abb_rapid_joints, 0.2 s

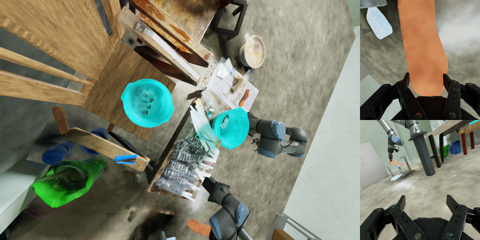R joints -251 -182 -45 -124 59 -165, -548 -209 216, 63 76 -14, 69 -63 -36, 88. L joints 51 -141 -143 50 82 148, -264 730 377, -37 46 -81, -25 -89 -39, 70. Camera 928 -11 1202, -42 -7 -91, -80 -44 40
T_ROB_R: MoveAbsJ [-250.6,-181.7,-44.9,-124.4,59.0,-164.8], vmax, fine, tool0;
T_ROB_R: g_MoveTo 87.6;
T_ROB_L: MoveAbsJ [51.4,-141.4,-142.9,49.6,81.9,148.0], vmax, fine, tool0;
T_ROB_L: g_MoveTo 70.1;

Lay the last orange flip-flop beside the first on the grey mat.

T_ROB_R: MoveAbsJ [-255.4,-186.3,-35.9,-134.2,56.3,-176.0], vmax, fine, tool0;
T_ROB_L: MoveAbsJ [61.8,-142.6,-142.7,54.6,82.3,152.7], vmax, fine, tool0;
T_ROB_L: g_MoveTo 29.5;
